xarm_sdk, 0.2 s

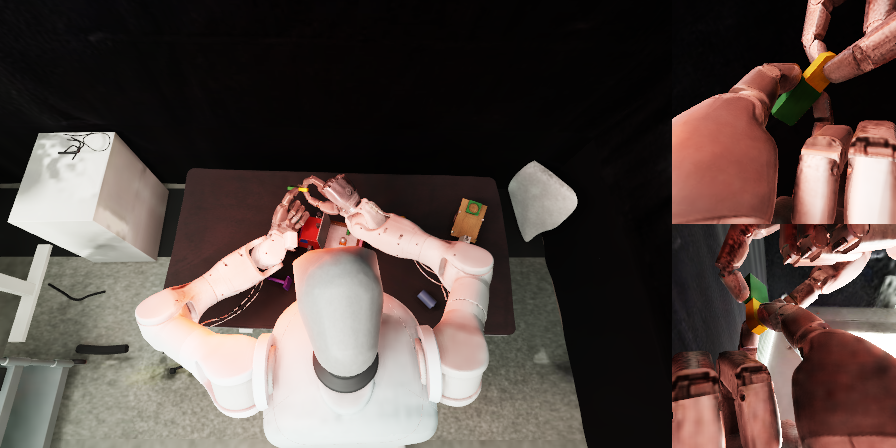R 506 91 276, 30 92 -24, -74 7 -67, 6, tips -46 -86 191, -45 -99 193, -28 -77 96, -8 -81 90, 9 -89 81. L 513 110 270, 52 -54 67, 55 -39 -74, 19, tips -50 79 193, -50 108 194, -29 79 95, -10 81 92, 9 88 82. Camera -14 21 1248, 38 -2 -92, -5 -100 0
right.set_servo_cartesian([505.6, 91.2, 276.5, -110.0, 44.6, -32.5])
right.set_gripper_position(58)
right.move_thumb(-45.5, -85.8, 191.3)
right.move_index(-44.7, -99.3, 192.5)
right.move_middle(-28.1, -76.7, 96.4)
right.move_ring(-7.9, -81.1, 89.5)
right.move_little(9.4, -88.5, 80.7)
left.set_servo_cartesian([513.3, 109.8, 269.5, -47.8, 5.6, -131.2])
left.set_gripper_position(167)
left.move_thumb(-49.5, 79.4, 192.8)
left.move_index(-50.0, 108.4, 194.0)
left.move_middle(-28.7, 78.6, 95.2)
left.move_ring(-9.7, 80.9, 91.7)
left.move_little(8.6, 87.6, 81.7)

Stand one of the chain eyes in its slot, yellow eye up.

right.set_servo_cartesian([506.4, 91.0, 278.1, -109.8, 44.7, -32.5])
right.set_gripper_position(0)
right.move_thumb(-45.6, -85.7, 191.4)
right.move_index(-44.8, -99.4, 192.6)
left.set_servo_cartesian([513.3, 109.7, 269.4, -47.9, 5.6, -131.1])
left.set_gripper_position(323)
left.move_thumb(-53.3, 72.0, 195.5)
left.move_index(-52.3, 114.3, 196.0)
